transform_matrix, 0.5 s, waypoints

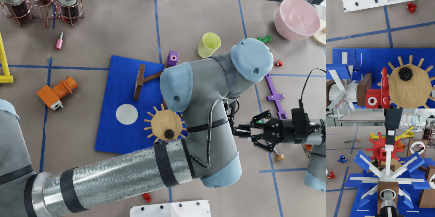R 323 -226 132, 15 86 -49, 99 -16 1, 29. L 360 -50 196, -1 0 -100, 17 99 0, 10. Camera 152 199 850, 32 -22 -92, -8 -98 20
right matrix: 0.067 0.987 0.146 0.323 0.482 -0.160 0.862 -0.226 0.874 0.013 -0.486 0.132; gripper: 0.029
left matrix: -0.986 0.169 -0.006 0.360 0.169 0.986 0.002 -0.050 0.006 0.001 -1.000 0.196; gripper: 0.010

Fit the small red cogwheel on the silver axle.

right matrix: 0.067 0.987 0.146 0.323 0.482 -0.160 0.861 -0.226 0.874 0.013 -0.487 0.132; gripper: 0.000
left matrix: -0.986 0.166 -0.005 0.360 0.166 0.986 0.000 -0.051 0.005 0.000 -1.000 0.188; gripper: 0.000
